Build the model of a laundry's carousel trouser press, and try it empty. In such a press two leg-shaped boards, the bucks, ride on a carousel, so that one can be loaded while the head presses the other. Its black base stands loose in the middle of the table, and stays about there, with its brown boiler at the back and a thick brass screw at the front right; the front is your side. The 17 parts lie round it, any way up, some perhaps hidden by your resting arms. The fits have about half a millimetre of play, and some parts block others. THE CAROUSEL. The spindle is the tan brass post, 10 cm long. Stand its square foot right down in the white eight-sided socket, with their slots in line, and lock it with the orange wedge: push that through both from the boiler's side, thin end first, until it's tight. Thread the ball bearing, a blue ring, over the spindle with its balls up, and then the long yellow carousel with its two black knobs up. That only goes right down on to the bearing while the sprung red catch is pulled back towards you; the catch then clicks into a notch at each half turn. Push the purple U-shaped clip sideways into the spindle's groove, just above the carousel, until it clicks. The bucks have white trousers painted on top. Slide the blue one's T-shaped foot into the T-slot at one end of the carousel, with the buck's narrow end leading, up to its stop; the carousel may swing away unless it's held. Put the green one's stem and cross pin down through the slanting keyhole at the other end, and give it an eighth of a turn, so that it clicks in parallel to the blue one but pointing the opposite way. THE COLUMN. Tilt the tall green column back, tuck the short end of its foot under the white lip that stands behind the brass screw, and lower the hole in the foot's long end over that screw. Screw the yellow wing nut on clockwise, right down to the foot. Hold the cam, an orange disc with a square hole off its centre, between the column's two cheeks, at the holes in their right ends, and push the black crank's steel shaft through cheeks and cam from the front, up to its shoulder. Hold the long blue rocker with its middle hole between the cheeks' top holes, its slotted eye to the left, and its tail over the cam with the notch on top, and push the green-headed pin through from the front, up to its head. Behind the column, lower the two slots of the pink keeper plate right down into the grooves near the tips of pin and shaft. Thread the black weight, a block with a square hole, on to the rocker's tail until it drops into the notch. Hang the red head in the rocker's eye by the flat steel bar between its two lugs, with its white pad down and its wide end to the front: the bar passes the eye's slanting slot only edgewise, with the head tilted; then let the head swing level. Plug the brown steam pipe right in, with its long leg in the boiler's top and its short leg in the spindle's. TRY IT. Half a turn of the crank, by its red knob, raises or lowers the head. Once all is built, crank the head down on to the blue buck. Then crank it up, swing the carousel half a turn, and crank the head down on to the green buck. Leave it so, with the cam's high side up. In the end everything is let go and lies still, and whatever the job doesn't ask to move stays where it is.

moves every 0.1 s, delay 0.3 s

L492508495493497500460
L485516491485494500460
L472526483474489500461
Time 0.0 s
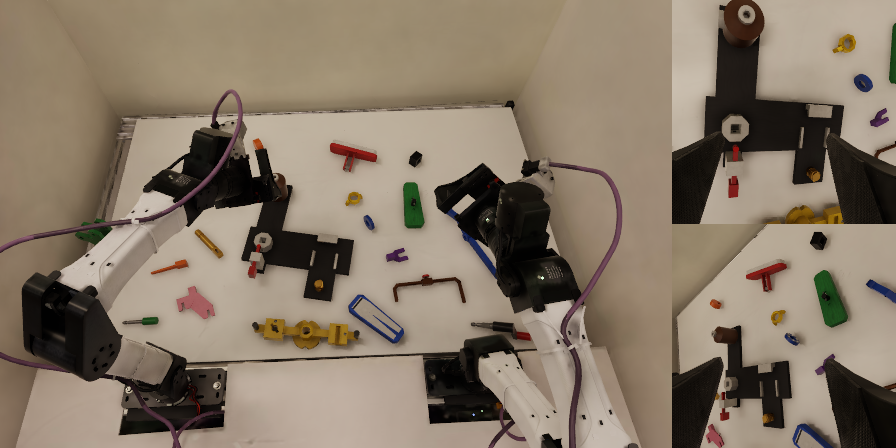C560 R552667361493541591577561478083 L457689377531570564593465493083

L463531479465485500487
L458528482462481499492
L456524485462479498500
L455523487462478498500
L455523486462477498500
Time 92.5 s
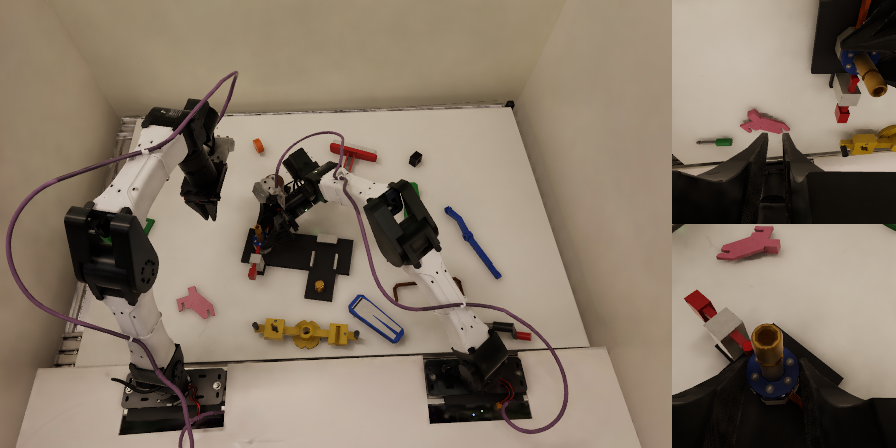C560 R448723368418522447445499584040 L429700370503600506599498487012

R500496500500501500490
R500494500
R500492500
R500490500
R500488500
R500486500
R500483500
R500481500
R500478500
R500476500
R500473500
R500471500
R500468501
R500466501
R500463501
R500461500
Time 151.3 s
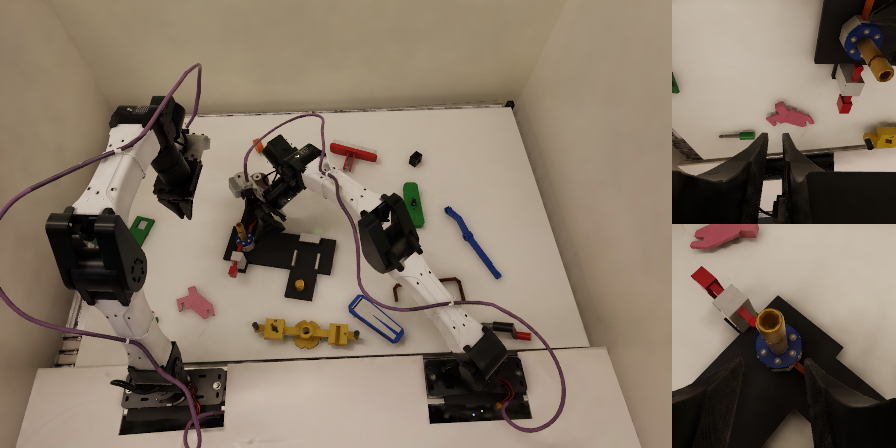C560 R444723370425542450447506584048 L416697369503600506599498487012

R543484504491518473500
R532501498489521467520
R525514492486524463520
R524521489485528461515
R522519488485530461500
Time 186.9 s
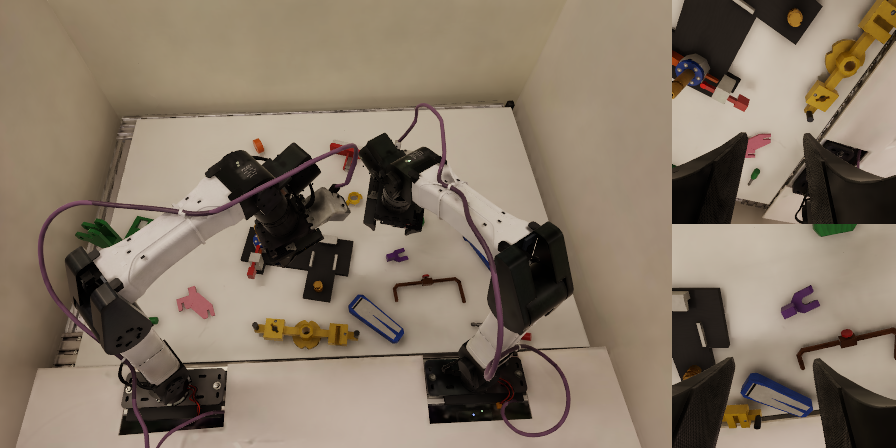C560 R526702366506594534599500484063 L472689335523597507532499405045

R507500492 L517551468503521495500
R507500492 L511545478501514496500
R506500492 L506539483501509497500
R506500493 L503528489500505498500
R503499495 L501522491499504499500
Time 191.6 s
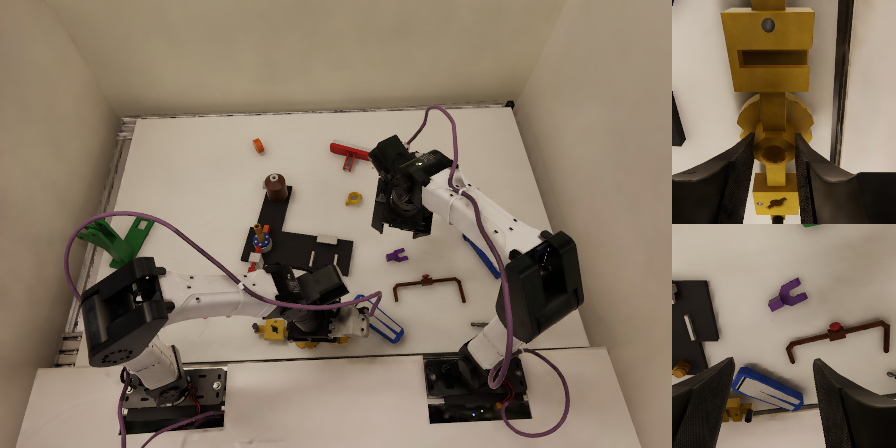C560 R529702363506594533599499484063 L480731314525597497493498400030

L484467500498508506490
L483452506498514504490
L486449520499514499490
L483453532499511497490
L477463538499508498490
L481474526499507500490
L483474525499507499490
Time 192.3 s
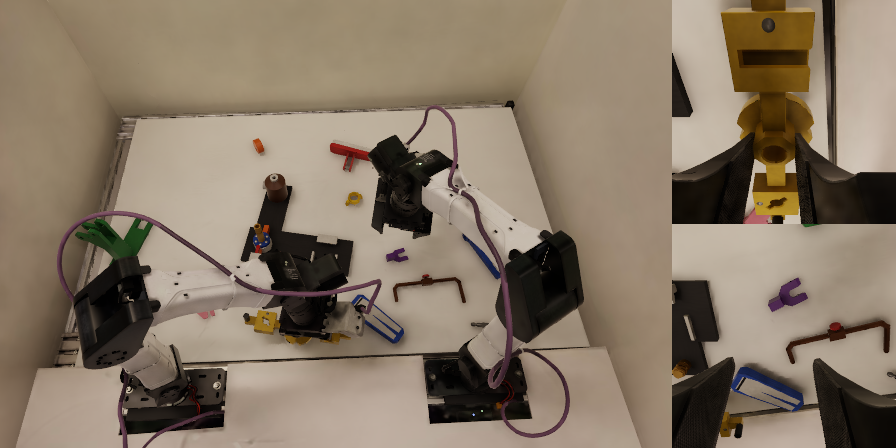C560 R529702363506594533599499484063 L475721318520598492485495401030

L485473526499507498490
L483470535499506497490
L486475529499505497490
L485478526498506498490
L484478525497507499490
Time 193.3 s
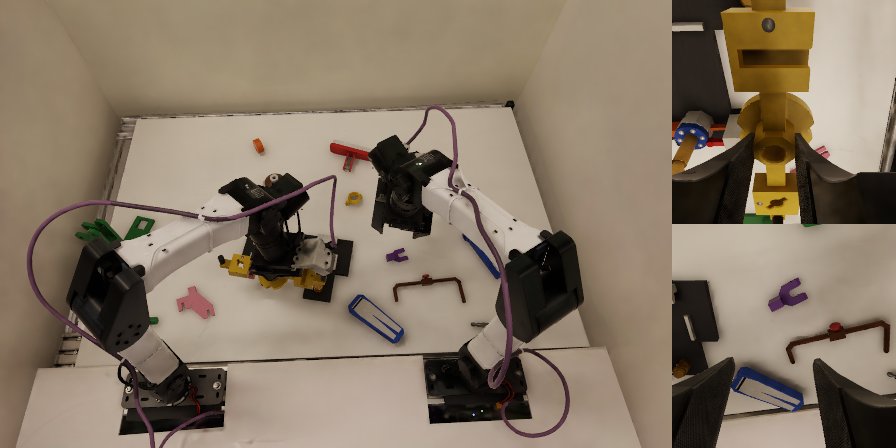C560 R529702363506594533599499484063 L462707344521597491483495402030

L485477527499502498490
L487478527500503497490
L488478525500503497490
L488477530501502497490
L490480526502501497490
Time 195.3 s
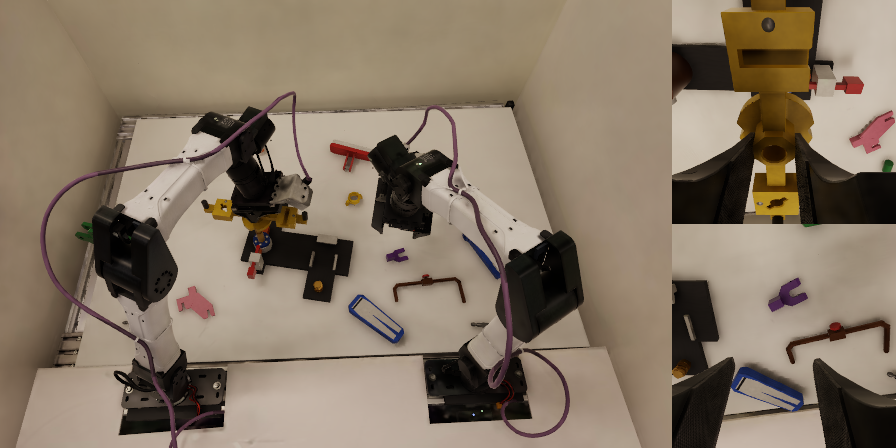C560 R529702363506594533599499484063 L453699369524597495486498401030

L497496499
L497496498
L498496498
L499496497
L500496498
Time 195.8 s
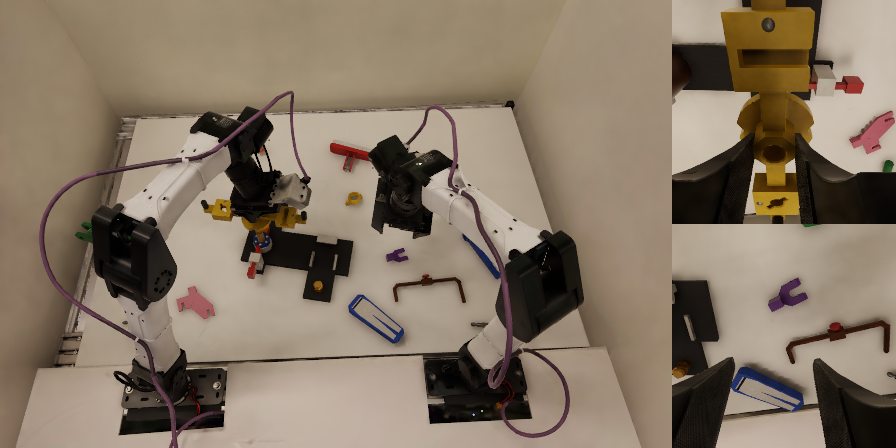C560 R529702363506594533599499484063 L452699370525597495486498401030

L499496498
L499497499
L499497499
L499497499
L499497499
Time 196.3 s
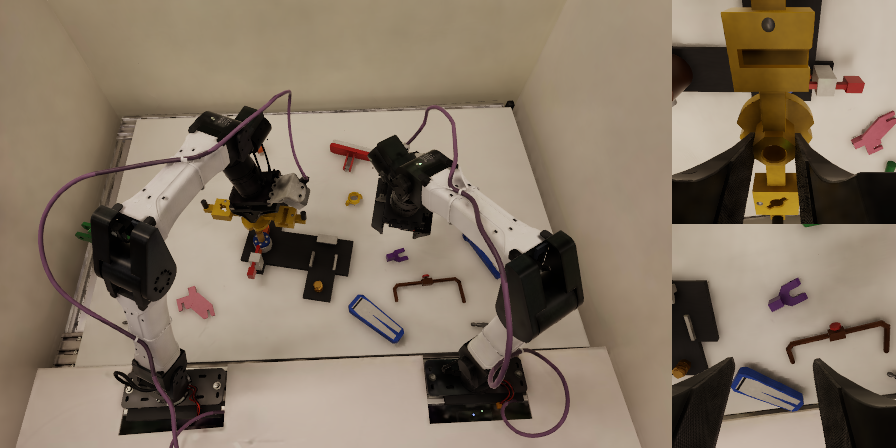C560 R529702363506594533599499484063 L453699370526596494485498401030

L499498499
hold
hold
hold
hold
hold
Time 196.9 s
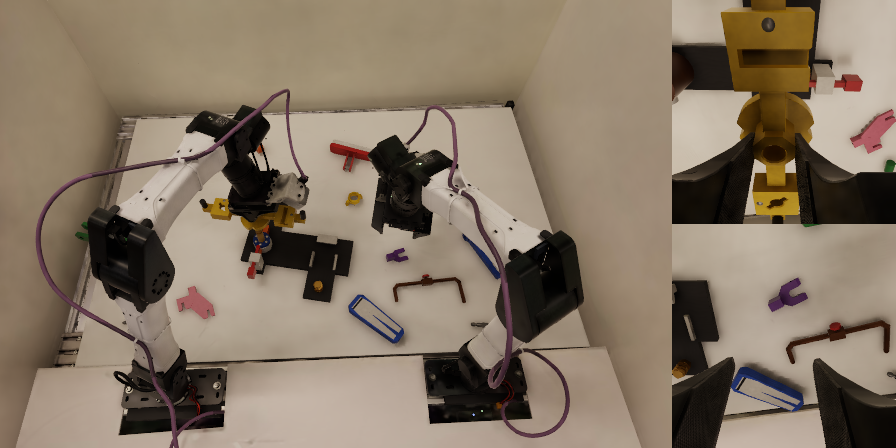C560 R529702363506594533599499484063 L452698369526596495485499401030

L500504500500501501490
L500507500499502501490
L500507500
L500508502
L500510502
L500509502
L501508504
L502506506
L502506506
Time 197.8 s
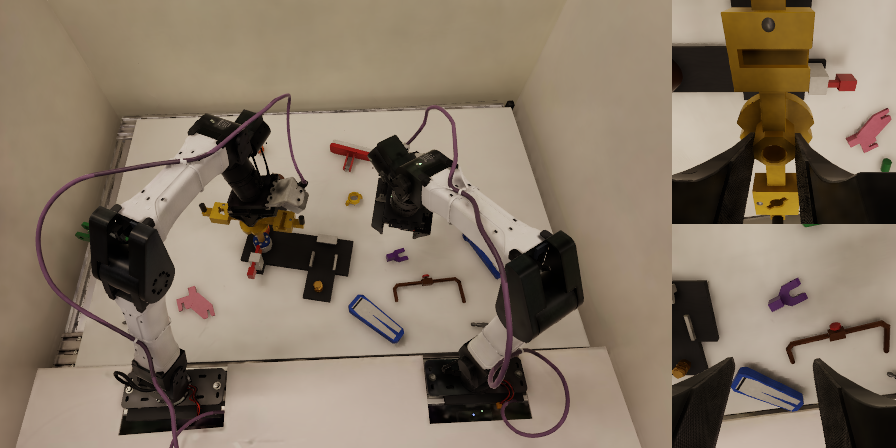C560 R529702363506594533599499484063 L451701367524597491484495401030

L502505506
L502504506
L502503506
L501503505
L501502504
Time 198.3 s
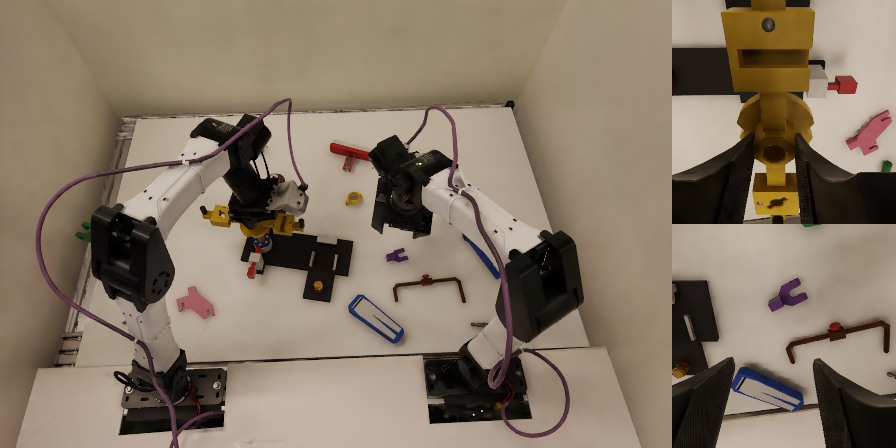C560 R529702363506594533599499484063 L452702367524597492484496401030

L501502504
L502501504
L502501505
L502500504
L501500503
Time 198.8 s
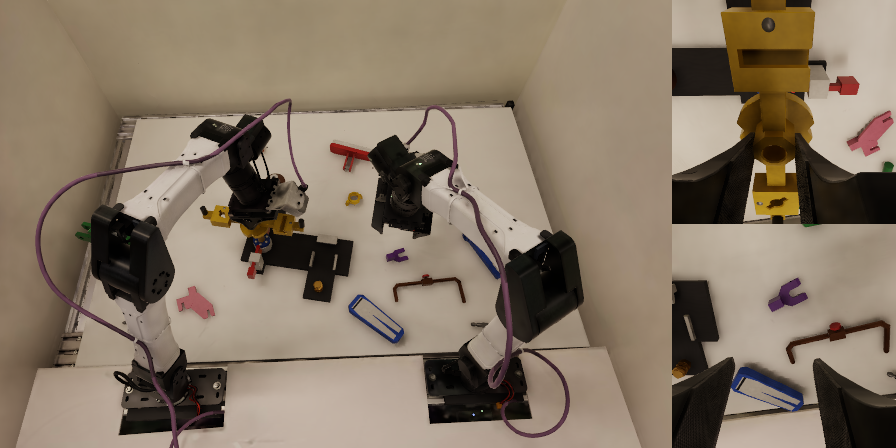C560 R529702363506594533599499484063 L451703368524597492484496401030

L501500502
hold
hold
hold
L501501501
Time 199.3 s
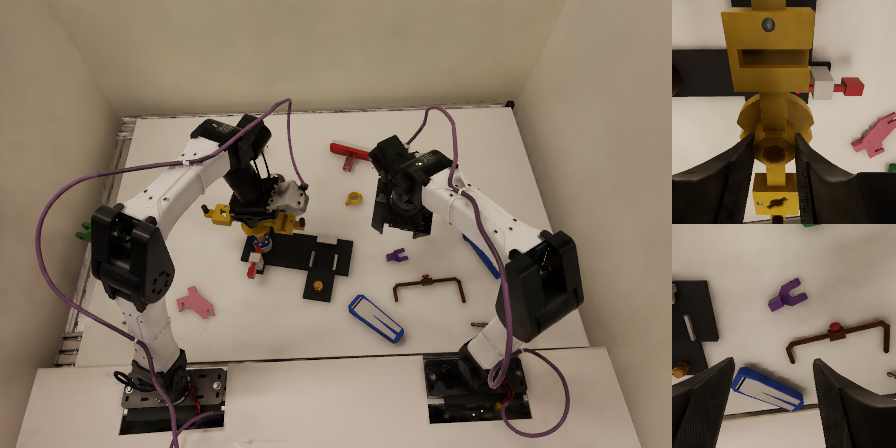C560 R529702363506594533599499484063 L452703369525597493483497401030

L502502501501500500490
L501503502
L500504502
L500505500
L499506499
L499505499
L499504499
L499504499
L499504498
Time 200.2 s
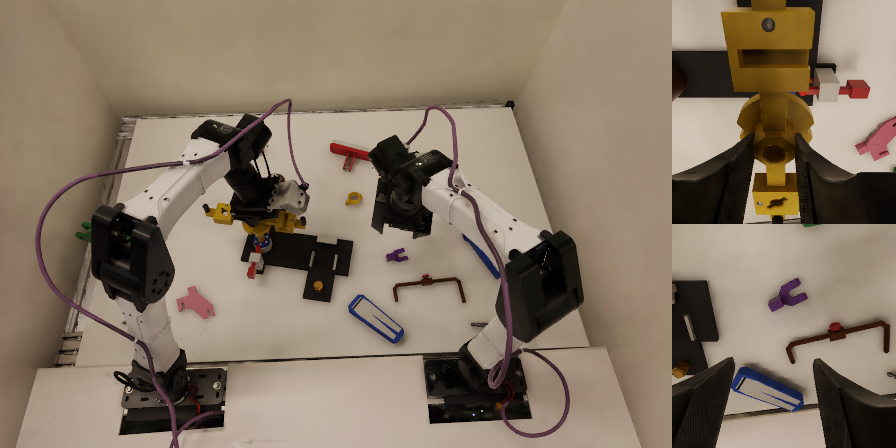C560 R529702363506594533599499484063 L452703369526597494483499401030

L499504498
L499503498
hold
hold
hold
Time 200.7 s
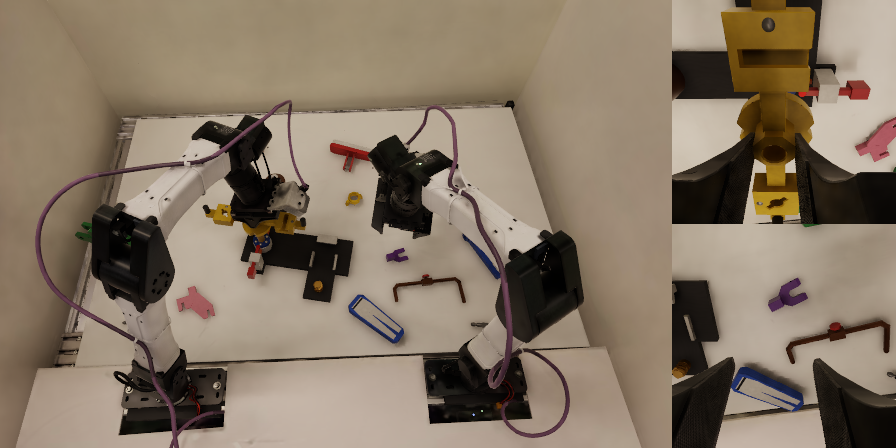C560 R529702363506594533599499484063 L452704369525597494483498401030

L499501500
L499502500
L500503500
L500504500
L500505500
L499507500
L500506500
L500506500
L500505500500500501490
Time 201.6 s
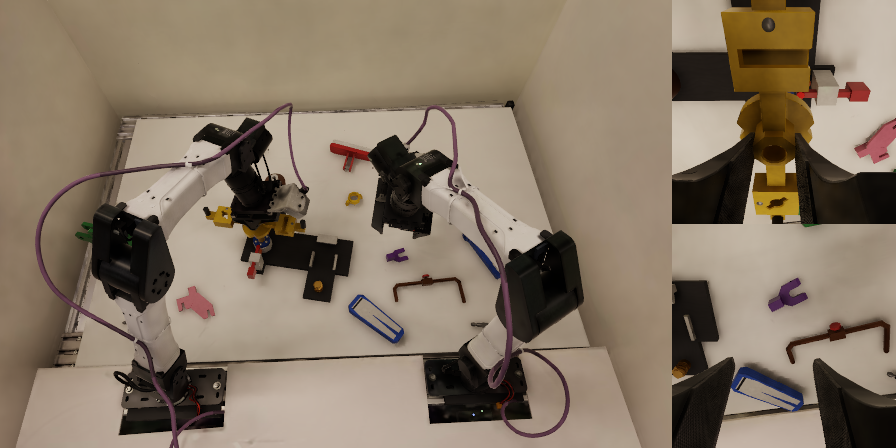C560 R529702363506594533599499484063 L452706369525597493483498401030

L500503500
hold
hold
hold
L500502500
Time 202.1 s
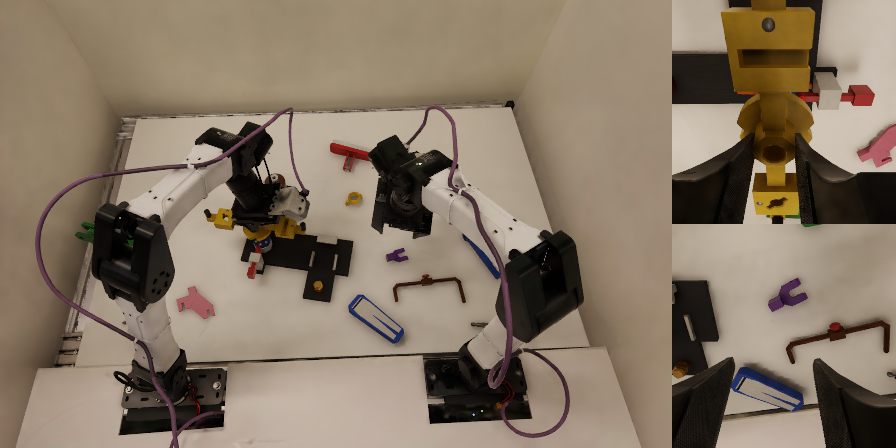C560 R529702363506594533599499484063 L452708369525597494483498401030

L501503501499501500490
L502507500500501501490
L502510500
L501514500501500501490
L500514501502498500490
L500514501501498499490
L500511502501499498490
L501508502500500499490
L503508500499501500490
L502506500
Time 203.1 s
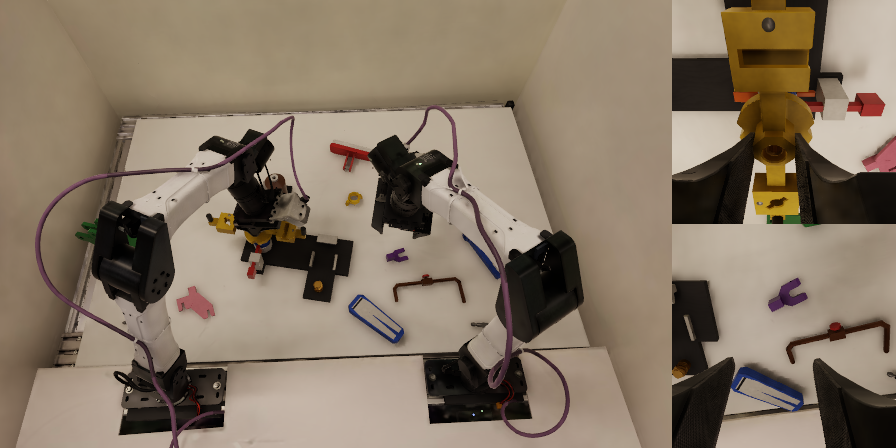C560 R529702363506594533599499484063 L452714369525597494483499401030

L502509499
L501512499
L501514498
L500514498498500501490
L500512498
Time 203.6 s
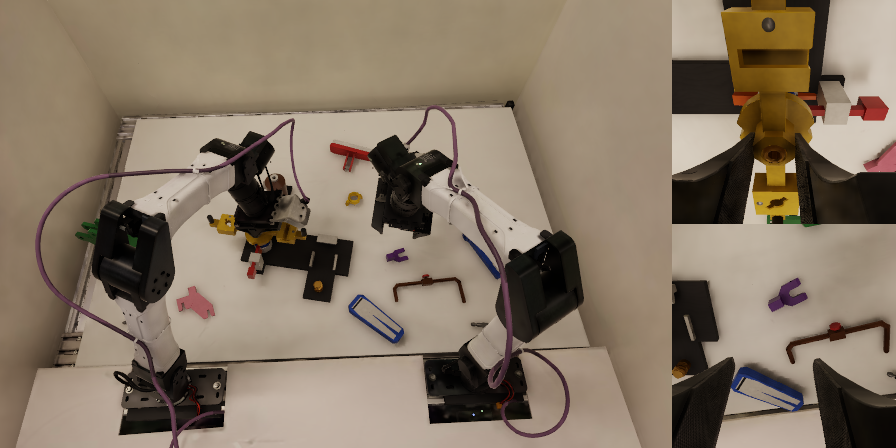C560 R529702363506594533599499484063 L452715369525597495483499401030

L500509498
L500507498
L500506498
L500506498
L500505498
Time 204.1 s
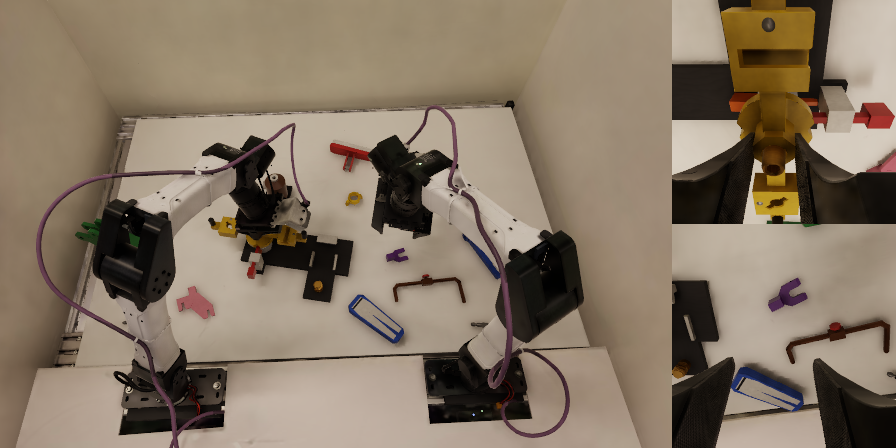C560 R529702363506594533599499484063 L452717369525597494483499401030

L499504498
L499504498
L499504498
L499504498
L499504498
L500503498
L499501500499500500514
L499499501500499500512
L498493501500499500510
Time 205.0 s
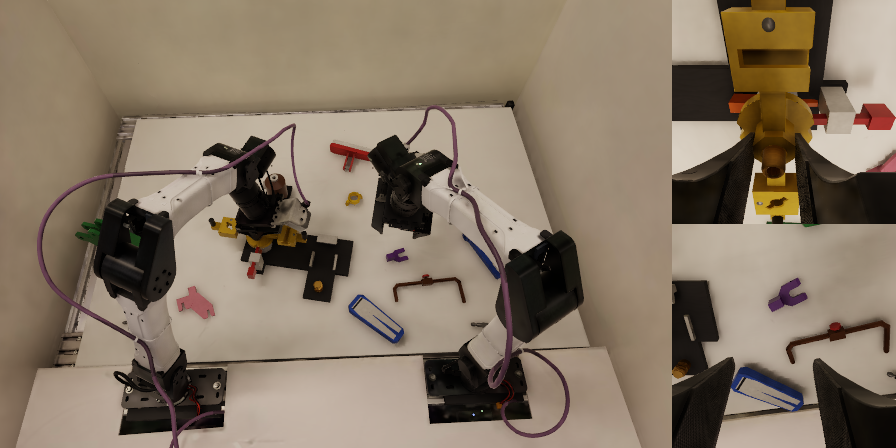C560 R529702363506594533599499484063 L452718369525597494483498401030

L497482502
L497468502
L498455503
L499449505503500498500
L498450504503500498500
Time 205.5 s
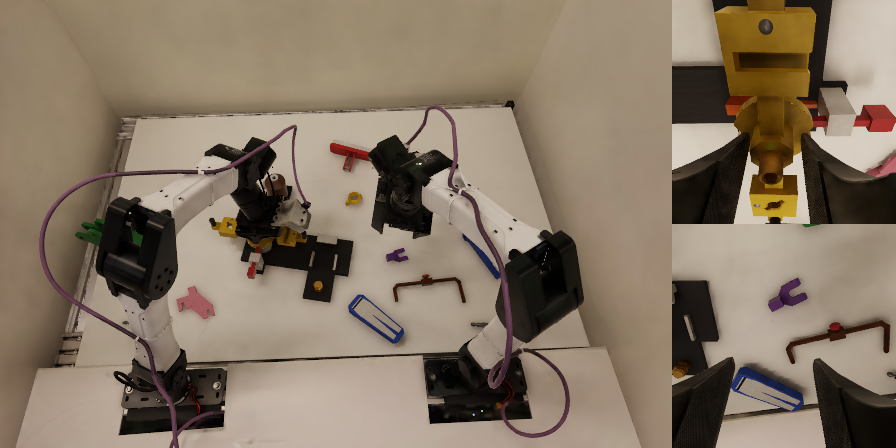C560 R529702363506594533599499484063 L451719368523597492483496402042

L496460499
L495467498
L496475499
L497479501503500498500
L497481503504500498500
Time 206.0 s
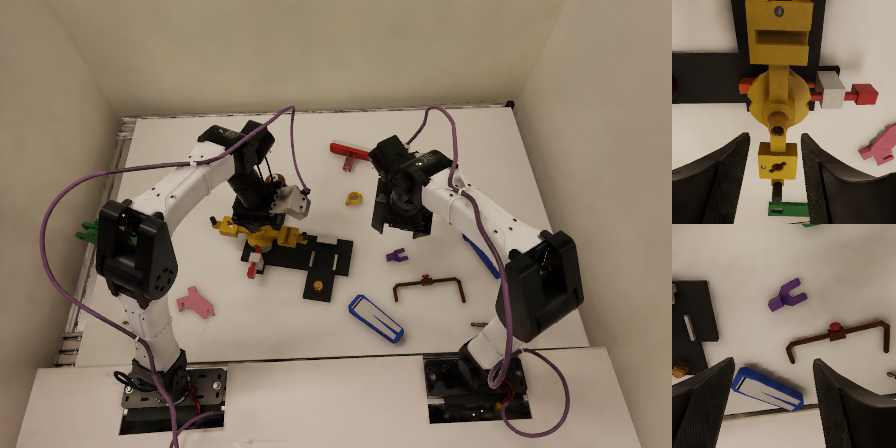C560 R529702363506594533599499484063 L452707369523597492483496402042

L498481504504500498500
L498481505504500497500
L499481505505499497500
L499483505504499497500
L499487503503499498500
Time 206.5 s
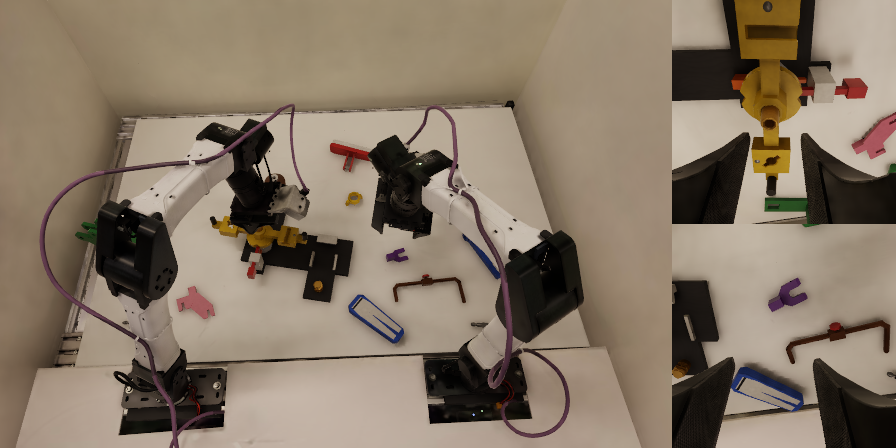C560 R529702363506594533599499484063 L451706368522597490483494402042

L500490501
L501495500
hold
hold
hold
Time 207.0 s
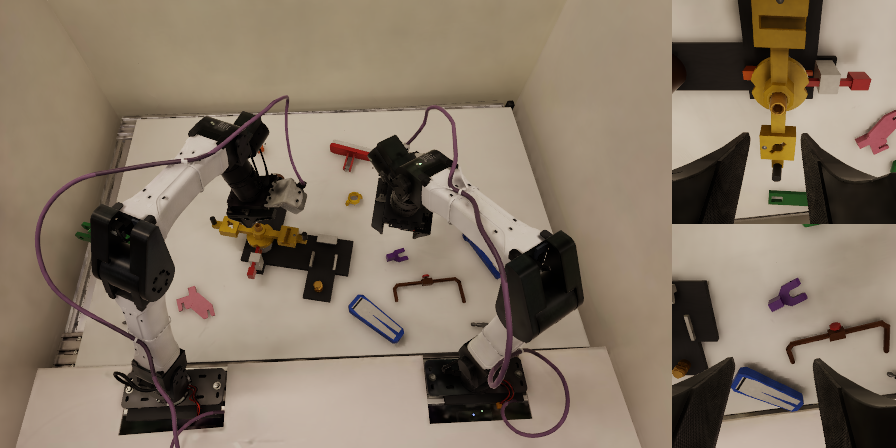C560 R529702363506594533599499484063 L450702370524597495484499401042

hold
L501502500
hold
L501502500
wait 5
L500500497499492501489
L499498494498484502489
L498496490497470504492
L496494486496459506500
L496494483496455508500
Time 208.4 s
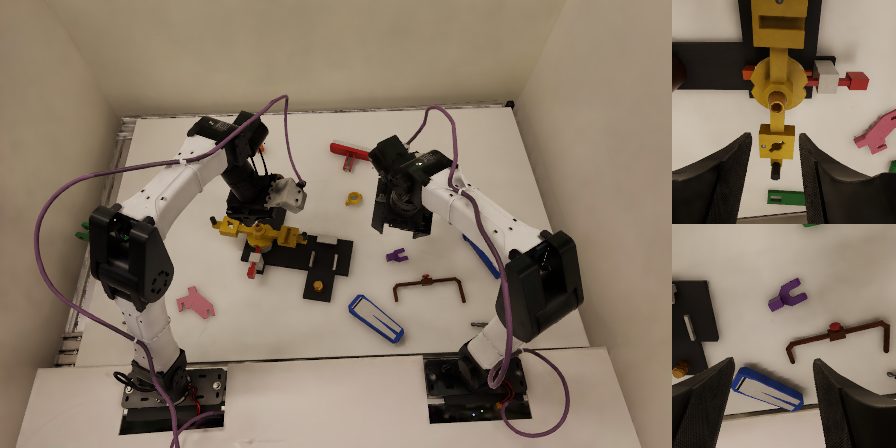C560 R529702363506594533599499484063 L451702369524597495488497401031

L495495481497454508500
L496499480497455508500
L496503481498454508500
L497505483498454508500
L498507484499455508500
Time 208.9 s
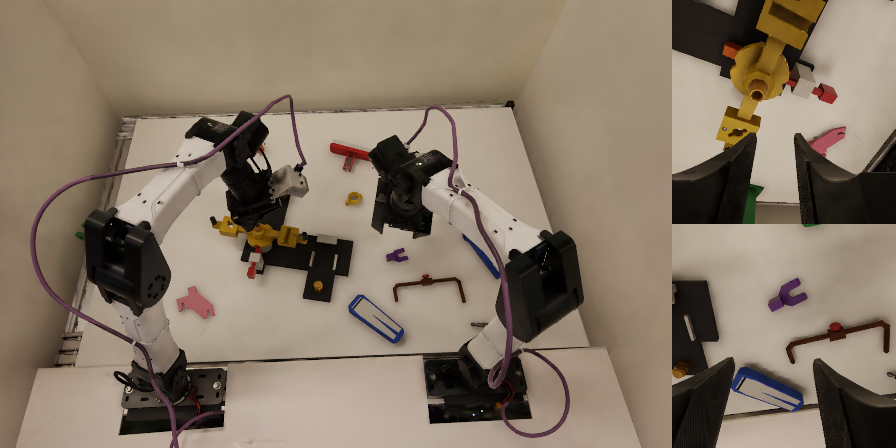C560 R529702363506594533599499484063 L450700363520598498535491407031

L498510485499455508500
L498512485500455508500
L498515486500456508500
L498517487500458507500
L499519490501463506500
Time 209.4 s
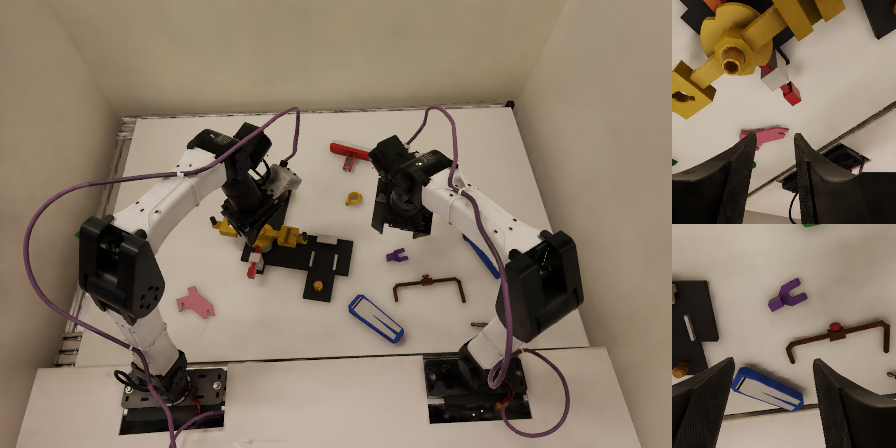C560 R529702363506594533599499484063 L449702356513599500577490437031

L499521493502467506500
L498523493502475506500
L497525493502480506500
L495522492501487506500
L495518493501492505500
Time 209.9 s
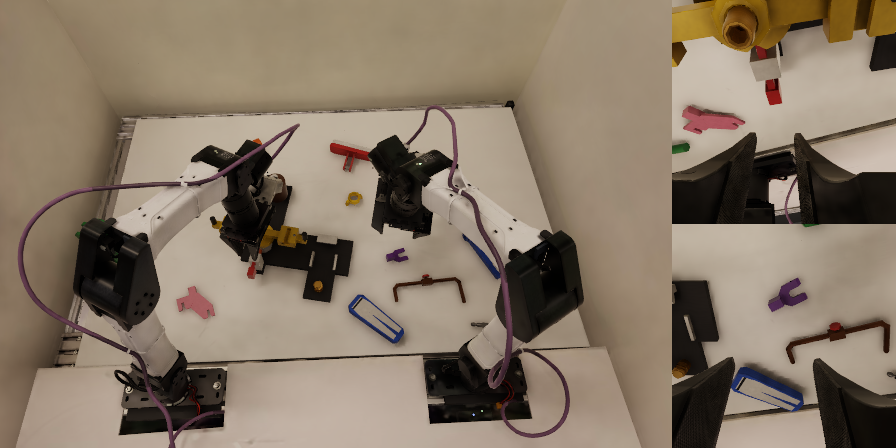C560 R529702363506594533599499484063 L449710350506600498596494474031

L496510497502495504500
L497506500503497504500
L497503501503498504500
L497503501503499504500
L497503500503500504500
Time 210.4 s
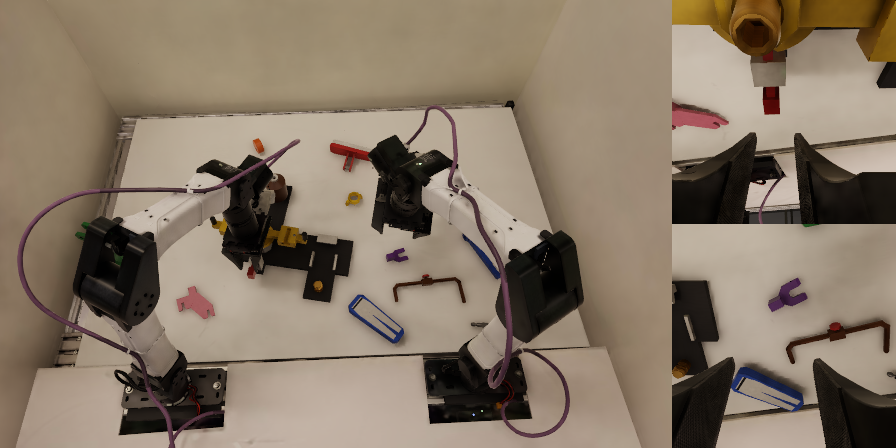C560 R529702363506594533599499484063 L449715347504600496599495485031

L497503500503500504500
L497502500503500503500
L497501500502500502500
L498499501
hold
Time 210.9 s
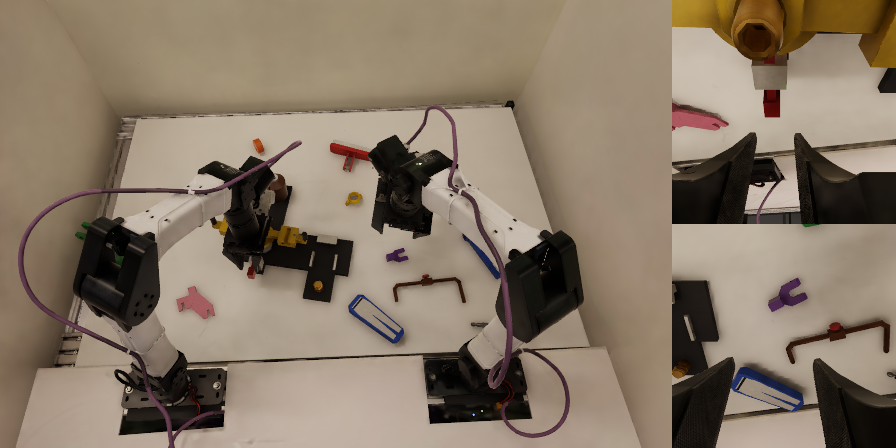C560 R529702363506594533599499484063 L448716347502600497599498485031

hold
hold
hold
L502505503501500499500
L503509506502500499500
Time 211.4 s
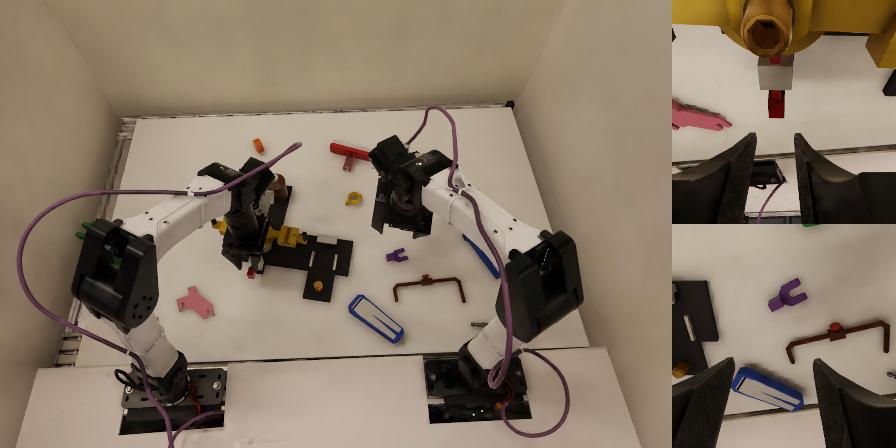C560 R529702363506594533599499484063 L448716347501600499599499485031

L503516506
L503519506502500499500
L502520504
L502516504
L501515503
L500515501
L499516498497500502500
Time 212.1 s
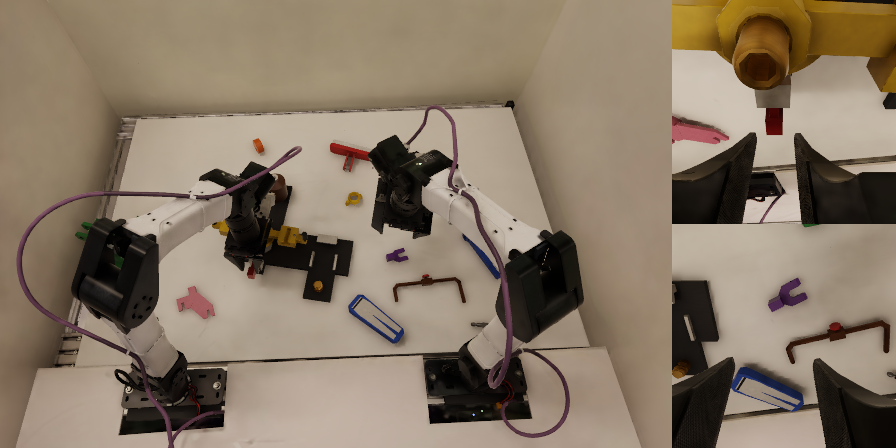C560 R529702363506594533599499484063 L448720348502600502599498485031

L498515497497500502500
L499514497497500502500
L498514496496500502500
L498512497497500502500
L499510498497500502500
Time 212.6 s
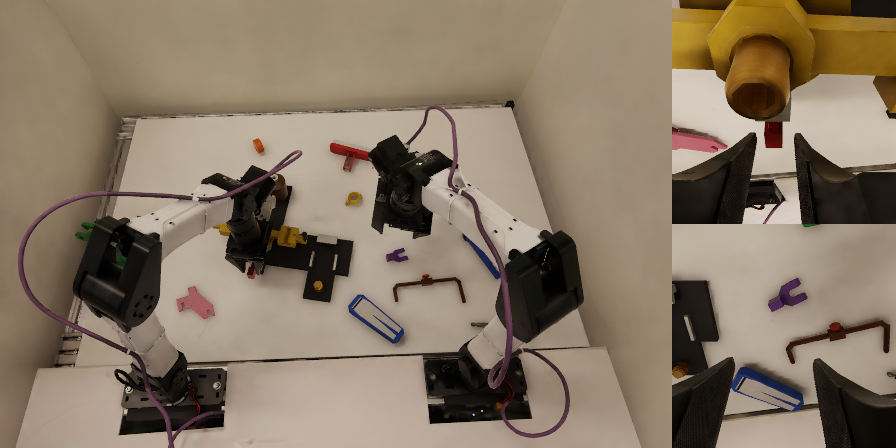C560 R529702363506594533599499484063 L448723348502600502599498485031

L499509498497500501500
L499508498
L499508498
L499508498497500501500
L499507498
